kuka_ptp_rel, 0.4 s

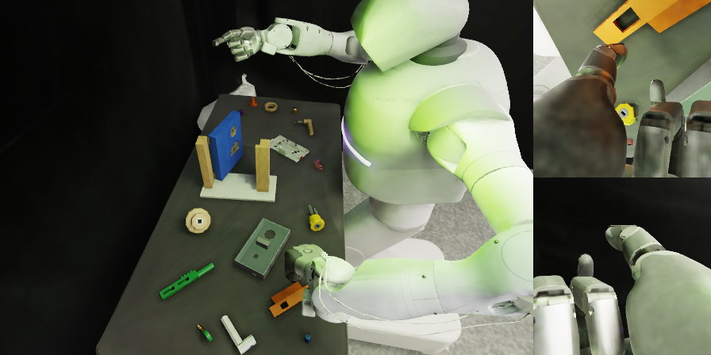R joints 37 -60 69 100 -9 -11 -18, 562 -269 422, 50 83 24, -72 25 65, 28, tips -51 -72 199, -47 -106 197, -29 -73 101, -9 -76 96, 11 -84 87. L joints 94 -94 -33 104 -136 -21 39, 280 333 64, 7 -9 -99, 59 -80 11, 42, tips -48 71 197, -47 122 197, -23 80 98, -2 81 92, 15 86 84. Camera 364 727 826, 4 -70 -72, -100 -5 0

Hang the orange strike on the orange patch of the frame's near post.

R: GRIP(30.0)
L: PTP_REL {A1 -1.21, A2 -0.24, A3 0.65, A4 -0.84, A5 -0.02, A6 -0.56, A7 0.74}
L: GRIP(44.4)
